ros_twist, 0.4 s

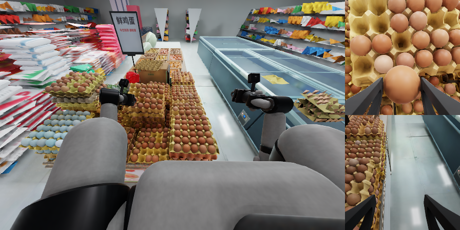R 546 -319 421, 91 -7 -41, -8 -100 0, 60. L 560 325 356, 75 -12 -65, -15 -99 0, 46. Base. Camera 62 62 738, 70 0 -72, 1 -100 1

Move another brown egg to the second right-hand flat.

right_twist: {linear: {x: 0.000, y: 0.000, z: 0.000}, angular: {x: 0.00, y: 0.00, z: 0.00}}
right_gripper: {position: 0.060}
left_twist: {linear: {x: 0.045, y: -0.125, z: 0.029}, angular: {x: 0.01, y: -0.10, z: -0.03}}
left_gripper: {position: 0.041}
cmd_vel: {linear: {x: 0.000, y: 0.000}, angular: {z: 0.000}}
